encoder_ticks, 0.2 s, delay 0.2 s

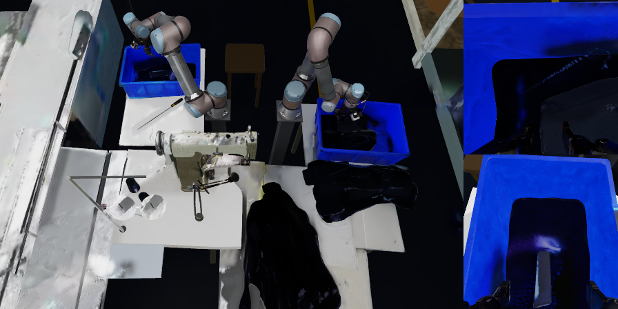R joints -50 -53 84 -110 -104 -53, -452 -695 262, -2 29 -96, 100 8 0, 87. L joints 151 -85 148 -153 -89 67, 35 571 197, 0 0 -100, 9 100 0, 36. Camera 1272 -132 2087, -45 0 -89, -2 100 1
1474,1440,3001,798,864,1447,87,3765,1085,3729,310,1032,2810,36

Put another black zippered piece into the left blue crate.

1474,1440,3001,798,864,1447,88,3733,981,3686,458,1033,2774,49
